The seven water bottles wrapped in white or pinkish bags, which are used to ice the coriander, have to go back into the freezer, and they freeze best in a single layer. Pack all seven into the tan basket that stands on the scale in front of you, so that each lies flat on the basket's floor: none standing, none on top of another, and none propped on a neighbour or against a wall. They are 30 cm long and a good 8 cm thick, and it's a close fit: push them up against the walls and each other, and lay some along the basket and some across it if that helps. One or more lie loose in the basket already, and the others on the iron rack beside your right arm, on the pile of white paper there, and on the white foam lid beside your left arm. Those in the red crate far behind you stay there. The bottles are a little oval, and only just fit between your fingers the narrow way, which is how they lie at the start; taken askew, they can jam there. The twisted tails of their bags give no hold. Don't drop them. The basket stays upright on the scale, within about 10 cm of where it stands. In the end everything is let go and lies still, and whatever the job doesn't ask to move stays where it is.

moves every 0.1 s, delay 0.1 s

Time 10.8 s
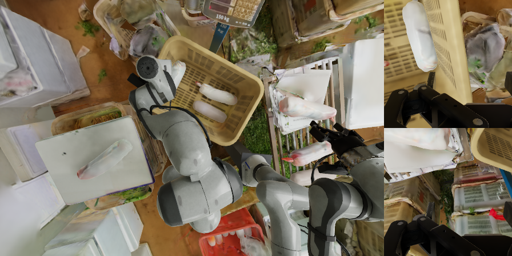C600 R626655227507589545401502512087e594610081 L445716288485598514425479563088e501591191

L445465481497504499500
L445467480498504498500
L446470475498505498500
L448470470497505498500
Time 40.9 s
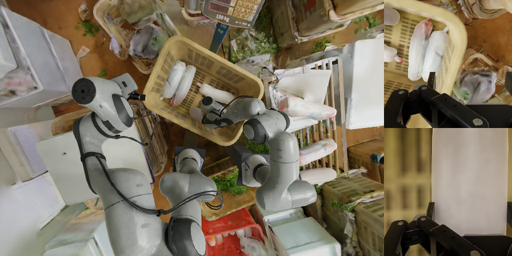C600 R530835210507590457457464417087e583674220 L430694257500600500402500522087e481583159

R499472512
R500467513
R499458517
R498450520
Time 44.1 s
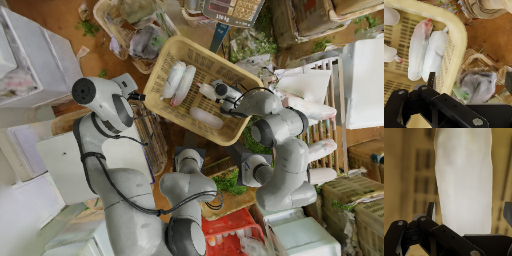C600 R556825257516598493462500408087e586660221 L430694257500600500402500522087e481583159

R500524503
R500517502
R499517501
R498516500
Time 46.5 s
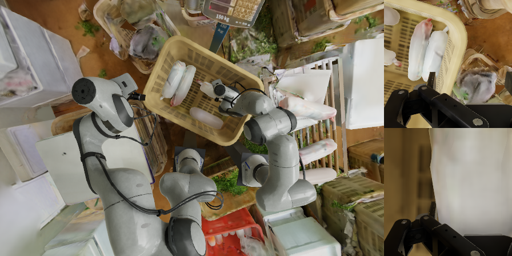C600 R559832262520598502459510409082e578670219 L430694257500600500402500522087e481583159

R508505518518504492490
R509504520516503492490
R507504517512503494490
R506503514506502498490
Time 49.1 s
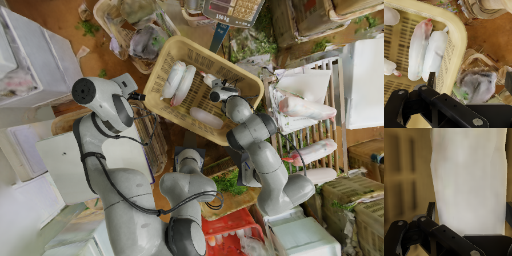C600 R561829273531592523457536417087e563668212 L430694257500600500402500522087e481583159

R489453487499502499500
R488444485499504499500
R493435486498509500500
R499433488498513501500
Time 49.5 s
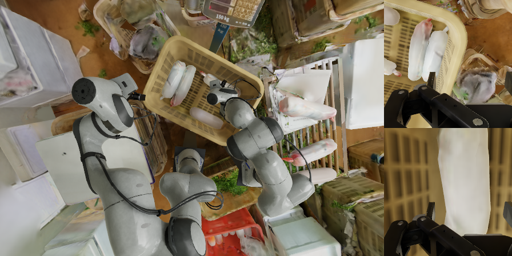C600 R556806269533592521451536420087e562647210 L430694257500600500402500522087e481583159

R509435492497519502500
R514435494497523503500
R517436496497524503500
R516436496497524503500
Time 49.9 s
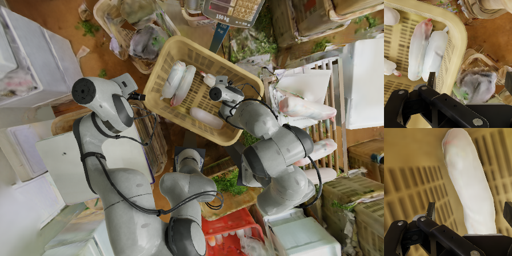C600 R561778268534594509427532440087e572623204 L430694257500600500402500522087e481583159

R517437495497525503500
R517437495497525504500
R523438495498526504500
R528441494498526504500
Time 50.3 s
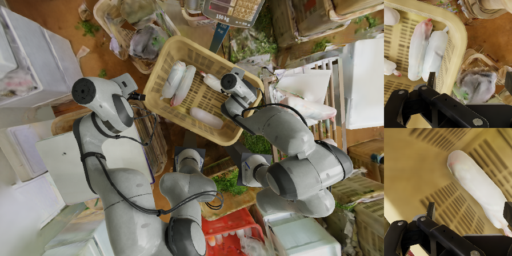C600 R570751267530595495408527473087e584605195 L430694257500600500402500522087e481583159

R534446492499527504500
R537449490500528504500
R544454489500527504500
R548457489500527504500
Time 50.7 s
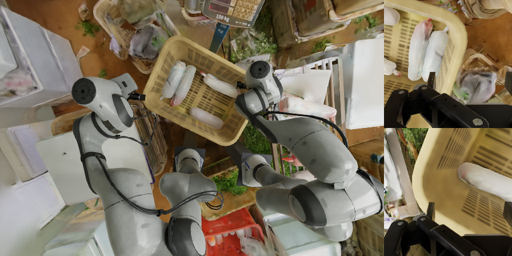C600 R584732264522596486403523509087e593594183 L430694257500600500402500522087e481583159

R552463489501527504500
R553467488502527504500
R554471486502527504500
R556472485502526503500
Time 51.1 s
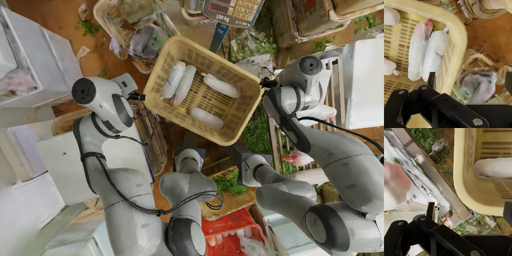C600 R610715258508598482417517553087e603587169 L430694257500600500402500522087e481583159

R556475484502526503500
R556477484503527503500
R557480483503527502500
R558482481503527501500
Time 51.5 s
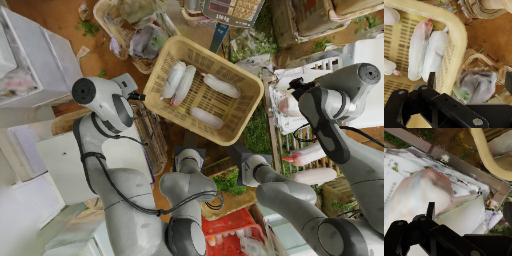C600 R635705250498599485446512583087e608584158 L430694257500600500402500522087e481583159

R558485480503527501500
R559486480504528502500
R559489479504528501500
R559490479504527500500
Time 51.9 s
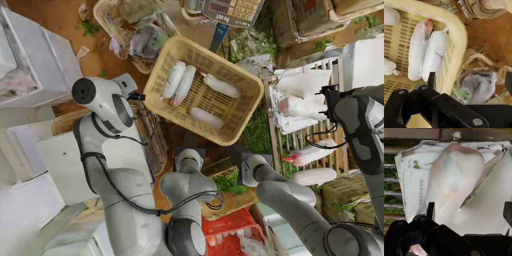C600 R661699241493599492487507599087e612583151 L430694257500600500402500522087e481583159

R552493482503524500500
R545493485503521500500
R531495491502514500500
R522498494501509499500
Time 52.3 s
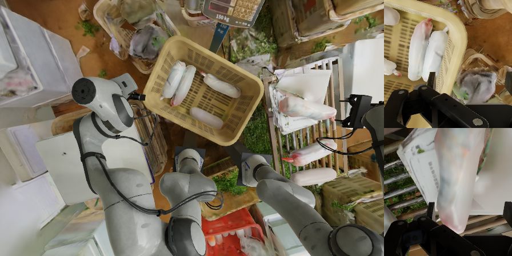C600 R681696232492600499518502598087e614583149 L430694257500600500402500522087e481583159

R509499499501504500500
R503500501
hold
hold
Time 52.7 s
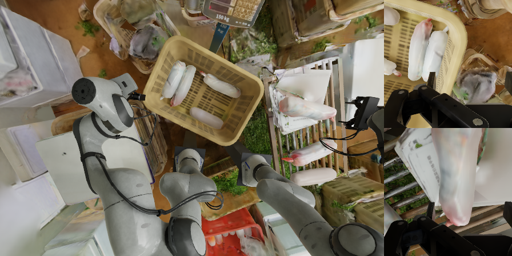C600 R683696232493600500522502597087e615583149 L430694257500600500402500522087e481583159

hold
hold
hold
hold
hold
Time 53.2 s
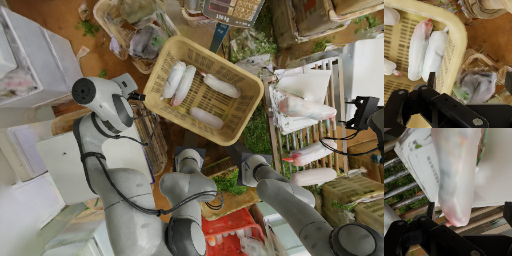C600 R683696232492600500522502598087e615583150 L430694257500600500402500522087e481583159

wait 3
R497509500
R495519501
R490538502
R487549502
R485559503
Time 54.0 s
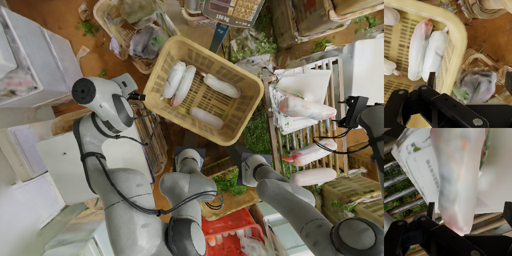C600 R679710232492600499522502598087e616585156 L430694257500600500402500522087e481583159

R485561504
R489556503
R493548502
R497532501
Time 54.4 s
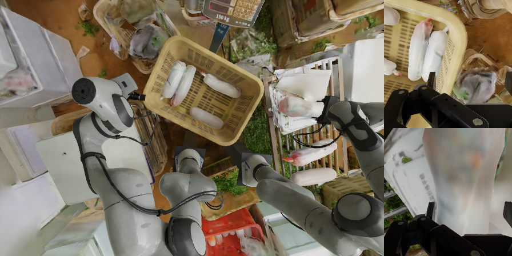C600 R674733233492600499522502598087e619589170 L430694257500600500402500522087e481583159

R498523501
R499516501
R500515500
R500514501
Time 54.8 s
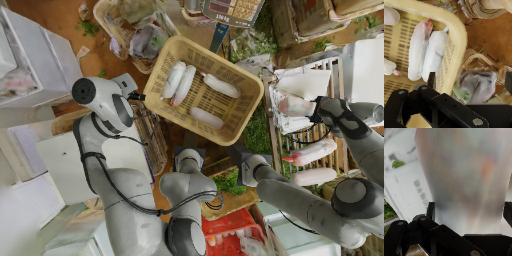C600 R673742233492600500522502598087e621592177 L430694257500600500402500522087e481583159

R499513501
R500507501500500499460
R501501500500500499460
R500498501500500500460
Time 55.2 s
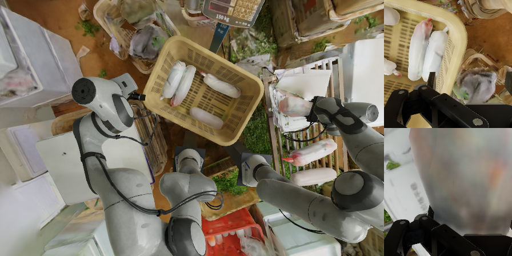C600 R673745233492600500522502598083e622594180 L430694257500600500402500522087e481583159

R500498500500500500460
R500498500500500500460
R500498500500500500460
hold
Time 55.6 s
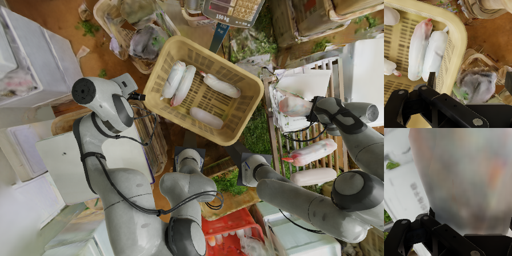C600 R673745233492600500522502598082e622594180 L430694257500600500402500522087e481583159

hold
hold
hold
hold
hold
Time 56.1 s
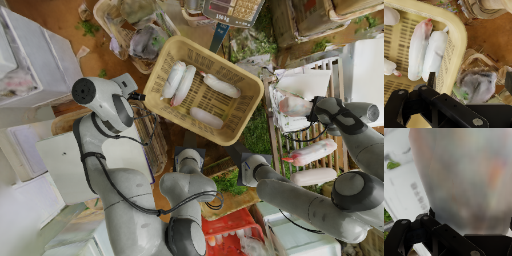C600 R673745233492600500522502598082e621593178 L430694257500600500402500522087e481583159

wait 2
R500489500
R500479500
R495459502500498500490
R491449503
R475446512500493500490
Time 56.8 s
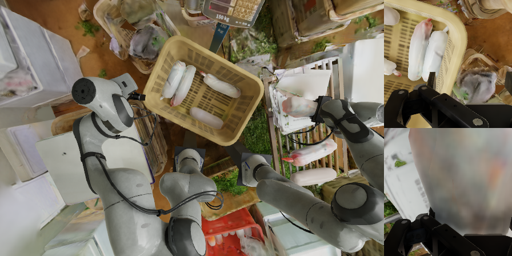C600 R672730234493600500520502598082e618588169 L430694257500600500402500522087e481583159

R462451519500488500490
R448466527499485499490
R444477530499484499490
R443483531500484499490
